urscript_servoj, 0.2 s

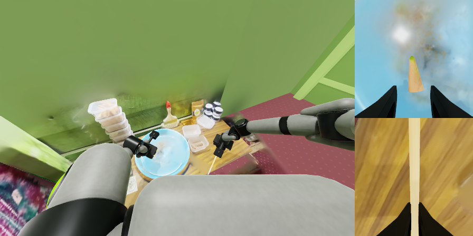R joints -53 40 -88 -74 -36 -15 -41, 426 -202 355, 0 2 -100, 55 83 1, 7. L joints 20 46 -6 -133 18 69 -12, 403 217 373, 34 -16 -93, -47 -88 -2, 32. Torso joints 273. Base. Camera 64 59 1004, 71 1 -71, 0 -100 -1
servoj([-0.9234, 0.6927, -1.5435, -1.2930, -0.6225, -0.2560, -0.7191]) # right
rq_move(237) # right
servoj([0.3408, 0.8025, -0.0969, -2.3205, 0.3200, 1.2030, -0.2078]) # left
rq_move(163) # left
set_torso([0.273])
set_base([0.000, 0.000, 0.0000])

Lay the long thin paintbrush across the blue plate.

servoj([-0.9866, 0.7396, -1.5686, -1.4129, -0.5492, -0.1890, -0.7720]) # right
rq_move(255) # right
servoj([0.4104, 0.8136, 0.0321, -2.4215, 0.3813, 1.2610, -0.1966]) # left
rq_move(161) # left
set_base([0.000, 0.000, -0.0001])
